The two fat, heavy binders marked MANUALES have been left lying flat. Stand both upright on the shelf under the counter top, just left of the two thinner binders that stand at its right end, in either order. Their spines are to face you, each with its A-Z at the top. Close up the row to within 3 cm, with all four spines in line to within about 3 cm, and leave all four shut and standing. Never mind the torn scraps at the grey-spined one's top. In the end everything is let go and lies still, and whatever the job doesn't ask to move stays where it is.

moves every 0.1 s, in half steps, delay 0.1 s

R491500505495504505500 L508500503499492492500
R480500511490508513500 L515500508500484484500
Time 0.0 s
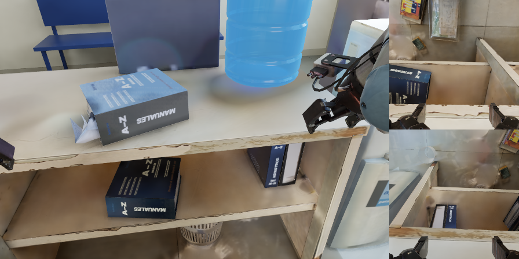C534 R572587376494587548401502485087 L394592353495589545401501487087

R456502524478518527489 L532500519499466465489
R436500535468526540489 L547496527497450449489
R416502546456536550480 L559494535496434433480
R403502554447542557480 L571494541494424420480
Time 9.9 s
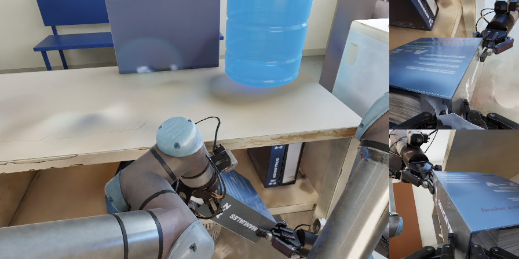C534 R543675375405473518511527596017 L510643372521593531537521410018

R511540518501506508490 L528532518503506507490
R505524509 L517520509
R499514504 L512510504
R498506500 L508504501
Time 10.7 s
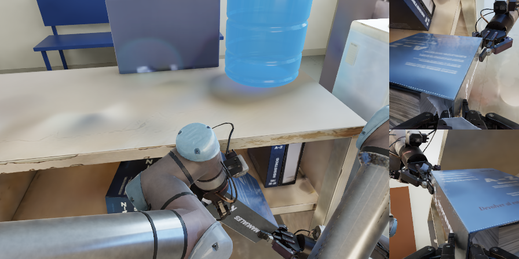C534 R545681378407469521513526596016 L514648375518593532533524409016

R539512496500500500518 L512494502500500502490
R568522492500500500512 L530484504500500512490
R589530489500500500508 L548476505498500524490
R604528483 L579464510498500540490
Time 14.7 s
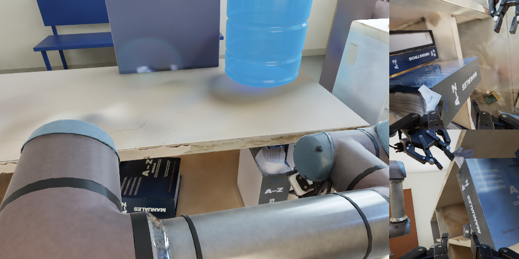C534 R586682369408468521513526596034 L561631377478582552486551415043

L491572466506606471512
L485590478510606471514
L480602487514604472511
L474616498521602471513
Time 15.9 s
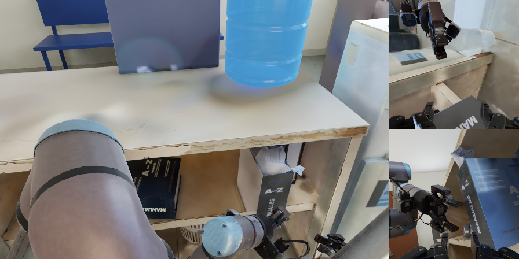C534 R586682369408468521513526596034 L558673377561558554440578484068

L503550496520498499500
L501528496510498499500
L501514496
L501508496
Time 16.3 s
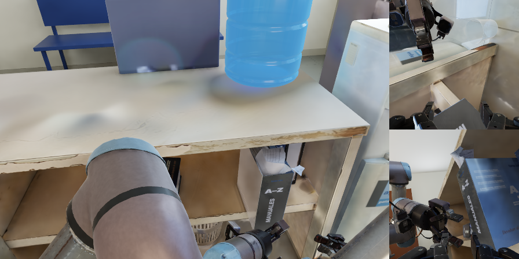C534 R586682369408468521513526596034 L559680377561551561441580492068

L501504496
L501504496
hold
hold
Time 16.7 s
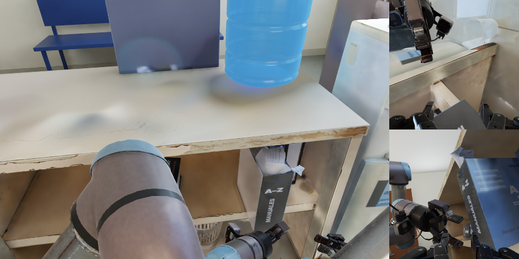C534 R586682369408468521513526596034 L559681376561550561441581493068

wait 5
L497498522
L494496544
L491494563
L489494575
L490496567
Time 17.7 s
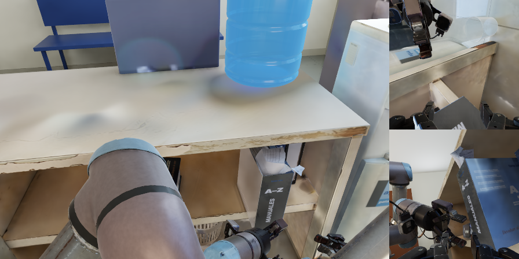C534 R586682369408468521513526596034 L558681380561550561441580493068

L492498555
L496498544
L497500534
L497500534
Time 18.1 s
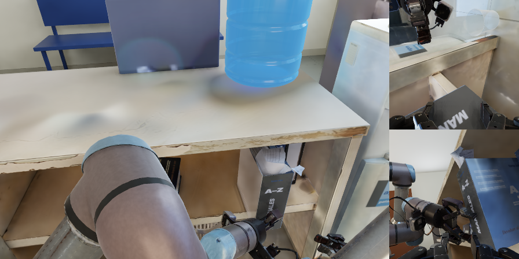C534 R586682369408468521513526596034 L557681387561550561441580493068

L497500536
L495500550
L493500562
L491500575502502500500
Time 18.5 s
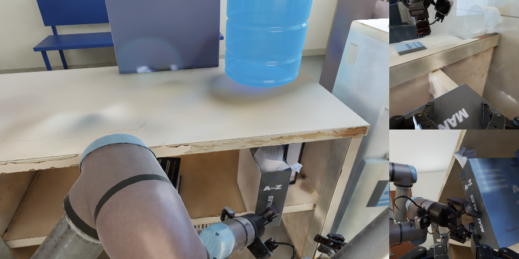C534 R586682369408468521513526596034 L557681391561550561441580493068

L489500587
L490500581
L491500572
L493500558
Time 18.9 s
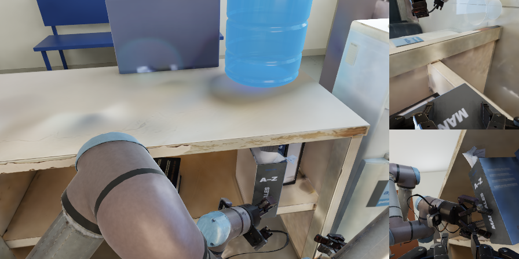C534 R586682369408468521513526596034 L556681400562550560441580494068

L495500548
L494500544
L494500542
L493500560
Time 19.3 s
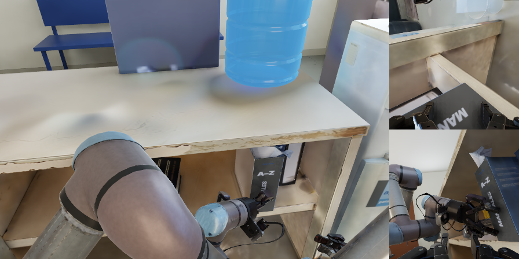C534 R586682369408468521513526596034 L555681406562550560441580494068

L491500577
L488500595
L486500609
L485500615
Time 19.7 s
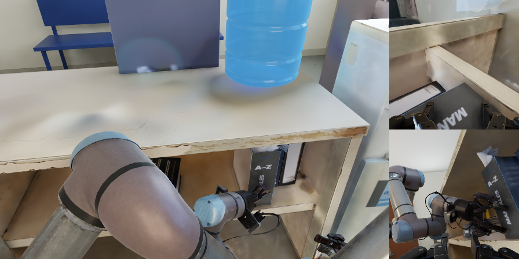C534 R586682369408468521513526596034 L554681414562550560441580494068

L484500619
L487500599
L490500579
L492502551
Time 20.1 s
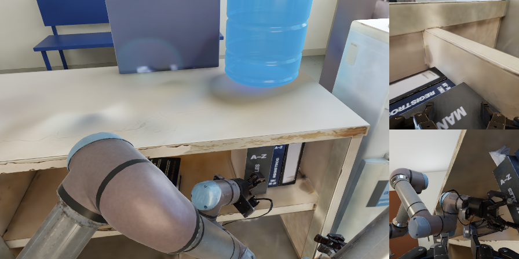C534 R586682369408468521513526596034 L552681427562550560441580494068

L495502532
L497502518
L499500510
L499500506
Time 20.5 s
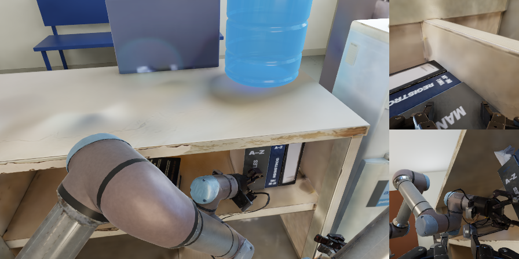C534 R586682369408468521513526596034 L552681432562550560441580494068

L499500506
L499500504
hold
hold
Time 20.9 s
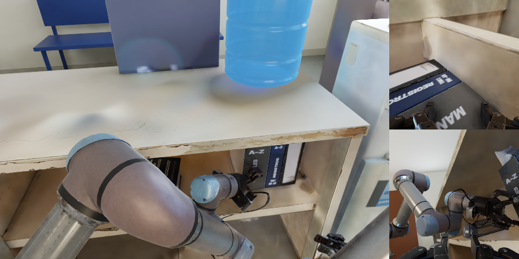C534 R586682369408468521513526596034 L552681432562550560441580494068

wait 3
L501500490
L503500480
R489500504499500496500 L487498454494498499500
R478500509495500491500 L474494427488498496500
R446502520491498480500 L431484405475494490493
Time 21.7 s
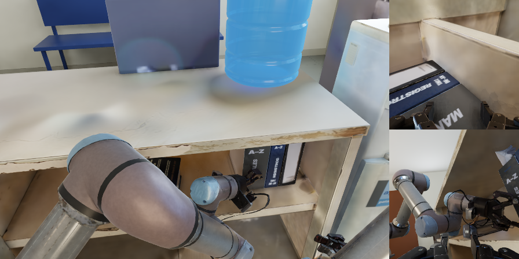C534 R586682369407468521513526596034 L551682431561551560441580493068

R421504531488498472500 L393478389462492484493
R393506539483498463500 L352476379451488479488
R376508546482500457500 L323476375441484475488
R363508548483500453500 L303480372435480472486
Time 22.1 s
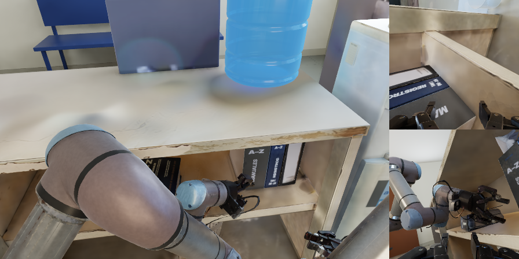C534 R578683372405479522515529594034 L540680419562555555445581480062

R357508552483500453500 L293484370434476470489
R353506553483500453495 L284488373432474470486
R351504553485500453495 L282492375432472470488
R346500554487500454494 L277494382430468467485
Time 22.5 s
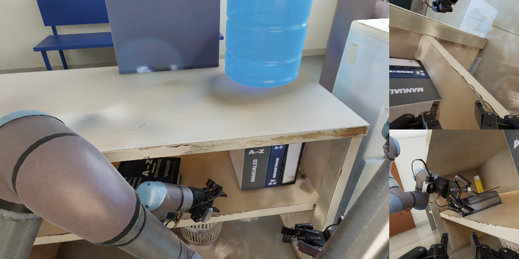C534 R561684378402500522521533592034 L515678404564562545458578454051

R344498554486500456490 L276496388428466467488
R340492553490500458500 L270498401426462467485
R336488555490498460500 L269500411424460466487
R332482554493498463500 L264500429422456464486
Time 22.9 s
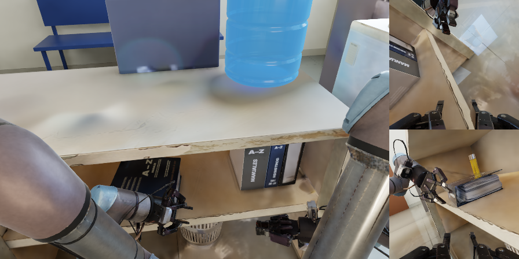C534 R542684385404520521527534590027 L488678391567565535476565428039

R328478555495498463500 L264498443422452464488
R324472555499498465500 L263496465421450462491
R320468554501498468500 L264494485419448462494
R316464554504500470500 L267490514417446459500
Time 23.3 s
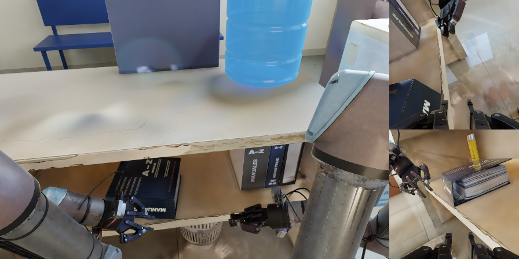C534 R522683391409537519531532589024 L459679384570566527499539408027

R314460553506502473500 L270486539417446457500
R325464547507506477500 L290484568421448458500
R338464545509508479500 L307484589427452461500
R374472534508508485500 L351490601442464469500
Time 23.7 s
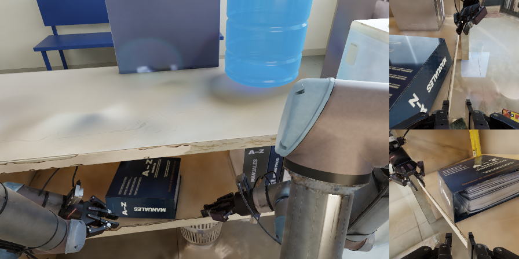C534 R501679398414548520535527590024 L432678389575562521524504403025

R405478524505508491500 L390494611457474475500
R441486516505506495500 L433496599474484484500
R466492509 L461498583485490490500
R481496505 L481498558493496495500
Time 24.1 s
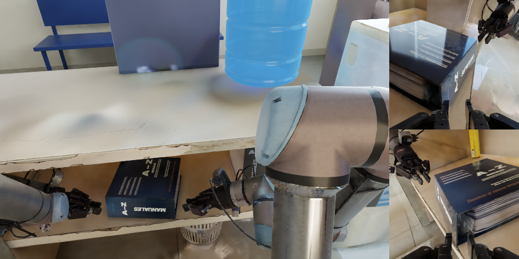C534 R489677401417551524539522589024 L417678401579558519535482408025

R491498503 L493500535
R495500503 L497500518
L499498508
L501498504
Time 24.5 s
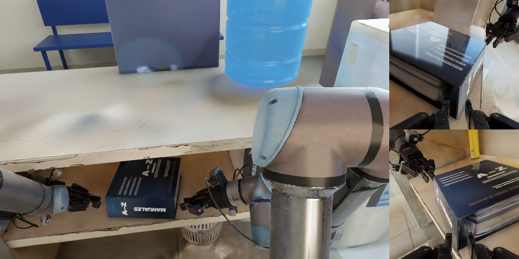C534 R487676402418551525540521589024 L415678406580557519536479409025

hold
hold
hold
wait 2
R492504499 L502502498
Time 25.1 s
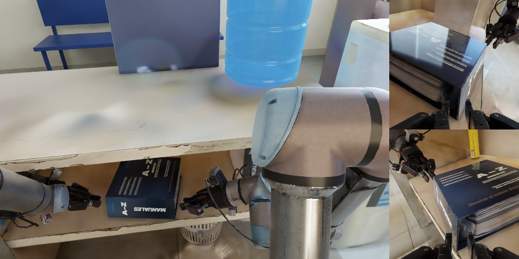C534 R487676402418551525540521589024 L415678407580557519536479409025

R486506502 L505502497502498500500
R469516504504500501500 L514508498
R454522507 L523516497504498501500
R446530508 L535524499
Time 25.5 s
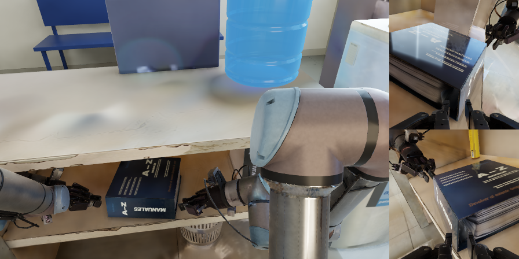C534 R485677402418551525540521589024 L416678407580557519536480409025

R442532510 L544530501
R438534509 L550536501
R438536509 L555538500
R445532506 L549534499
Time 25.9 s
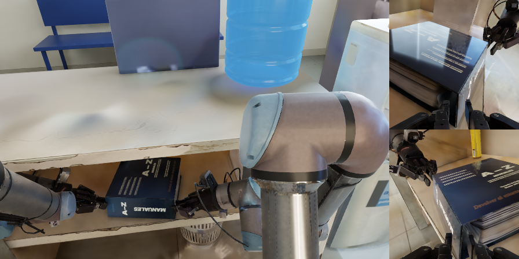C534 R479681403418551525540520589024 L421681407580557520537481409025

R451528505 L543530498
R465518503500500500476 L529522498500500500475
R478510501500500500476 L518514499500500500475
R488504500500500500476 L510508499500500500475
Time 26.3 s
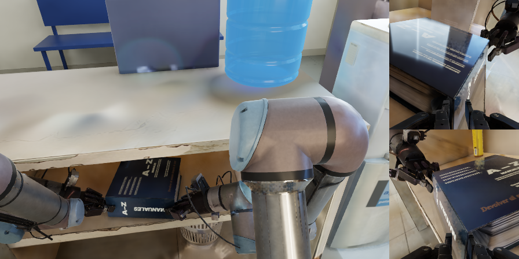C534 R473684404418551525540520589024 L426684407580556520537481409025

R492502501 L504504499
R494500499500500500486 L502502498500500500482
R496500499500500500486 L502502498500500500482
R496500497500500500486 L503502496500500500482
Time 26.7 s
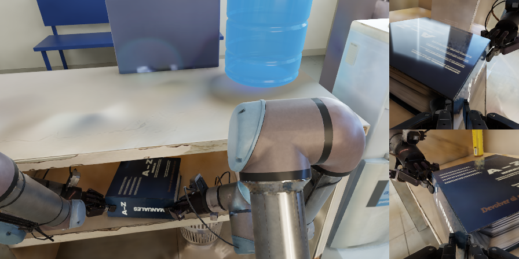C534 R472685404418551526540520589014 L427685407580557521537481409018

R496500497 L503502496
R496500497 L503502496
R496500497 L503502496
R496500497 L503502496
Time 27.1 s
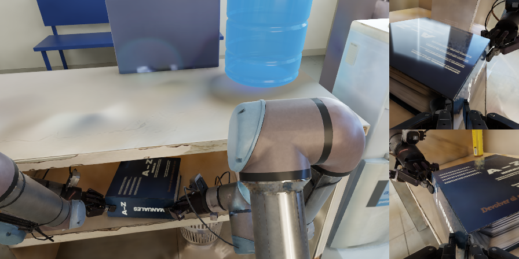C534 R472685404418551526540520589014 L427685407580557521537482409018

R496500497 L503502496
R496500497 L503502496
R496500497 L503502496
R496500497 L502502498
R496500497 L502502498
R496500497 L502502498
R497496495 L503498496
R497492493 L503492494
R498480488 L506480487
R500468484 L507468481
R514458472500496502490 L521456465498498502490
R530454462501492504490 L538448451499494504490
R558462448501486508490 L565452429499488506490
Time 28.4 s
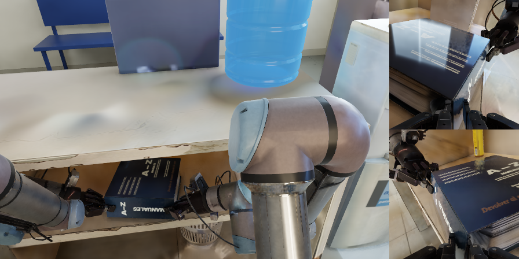C534 R473682403418551525540520589015 L427682405579557521538481409018

R580470435502480510490 L588458410501484508490
R600480424502478512490 L609464395502480510490
R613488418504476515490 L622468385504478511490
R616490414505480519490 L626464385506480515490
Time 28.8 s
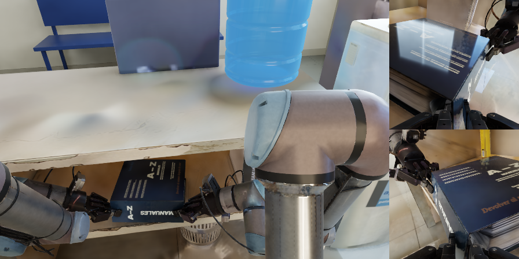C534 R482679396415549519533522592015 L437678395576560525544482412018

R614490416505484521490 L626460389506484517490
R605488421504488527490 L618452402505488523490
R596488427504492531490 L612444415504492527490
R586488438503496537490 L603438430502494531490
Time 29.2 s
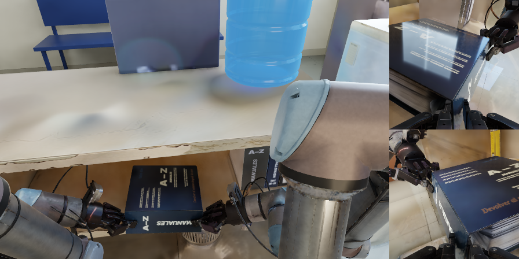C534 R497679386410542513524523594015 L451674382569566531551487415018

R579488445500498538490 L598434442501496535490
R574488452500498542490 L598430452500498538490
R573488460497500546490 L599424458500498540490
R575486469497498550490 L610418468497498546490
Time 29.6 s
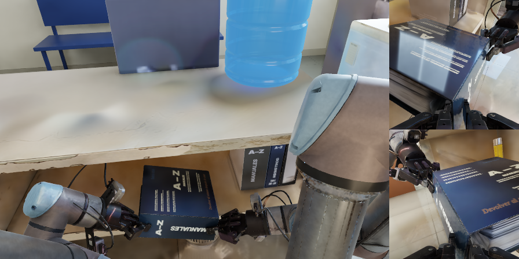C534 R507679379405528511518526595015 L463667375558575532554494416019

R578486475494498556490 L620410471496496552490
R582486482491496559490 L631406479492496555490
R581488484489494563490 L638404484491496559490
R572496491487494559490 L631420489490496555490
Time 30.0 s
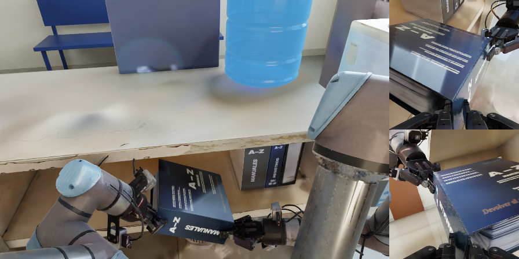C534 R517678376401507509511531594015 L476658372540586531556504417019

R562504493488494553490 L618438493491496549490
R543514498490496541490 L594466496492496537490
R530522500492498529490 L569488500496498528490
R516522502495500518490 L544504501498498516490
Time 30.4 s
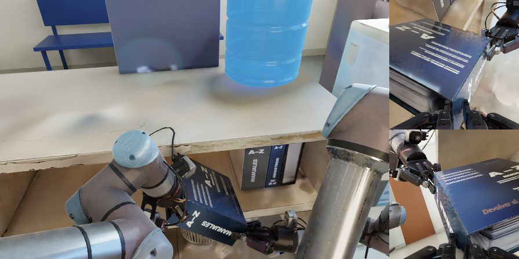C534 R525679376401486507501536593015 L489650371520594528556512418019

R506522501497500510490 L528512500499500508490
R502516500497500506490 L518512499
R498510500 L512510498
R498504498 L508506499
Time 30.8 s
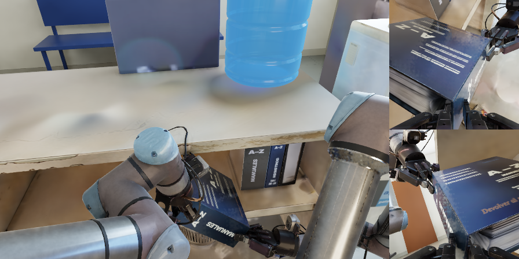C534 R526681376402481507500538593015 L492651372515595527556515418018

R496500497 L506502499
R501498496498498502514 L506500499
R503498496498498502506 L506500499
R521502497498498502513 L508498499500500502490
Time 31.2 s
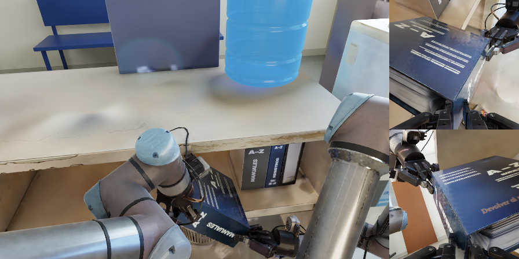C534 R526682376402481508500538593015 L493651372515595527556515418018

R536506499498498502513 L510496499
R564516501500500500508 L523484506498500514490
R589522503500500500506 L537474508496500524490
R611518498 L563462511494500542490
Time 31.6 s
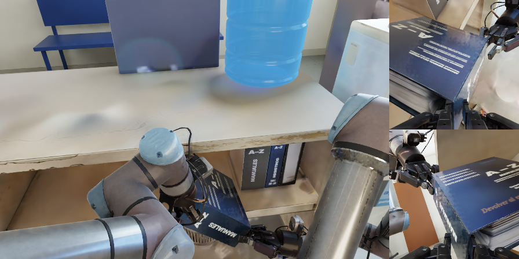C534 R530682376402480507499538592027 L494651371513595527555515418017

R630514493 L587452515494500556490
R648504486 L605450518492500566490
R663494480 L616450519491500572490
R674484475 L626458523491500573490
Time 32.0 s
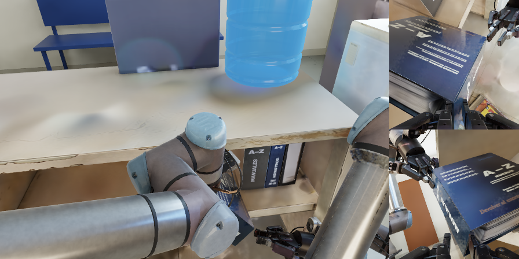C534 R545684376402480507499538592028 L504646373494597523551523417016

R680478472 L630464525491500575490
R682474470 L629476527493500574490
R685472469 L625486531495500572490
R670474471 L602492533503500561490
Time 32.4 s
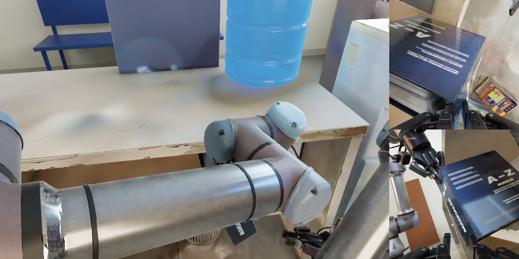C534 R566682373402479507499538592028 L520642376464591519542534416016

R653474474 L582498536511500550490
R616480481 L553498538521500535490
R581486486 L531496539529500524490
R550492491 L517496537530500515490
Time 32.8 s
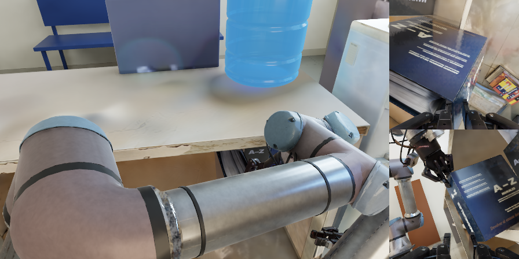C534 R585679370402480507499538592028 L530642379445581522533545417017

R527496494 L507496535531500509483
R513500496 L504496527523500506493
R507500497 L501498520518500503492
L502496512510500501508
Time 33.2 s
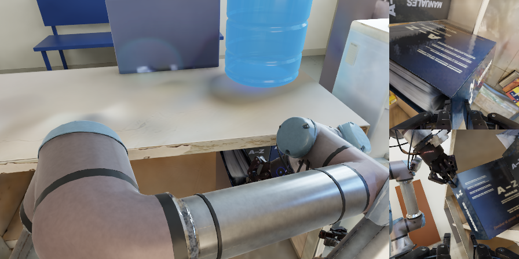C534 R589678369402480507499538592028 L532642383441575531531556423020

L505492505506500501508
L517476494504500501513
L528462488502500500513
L538448473502508498514
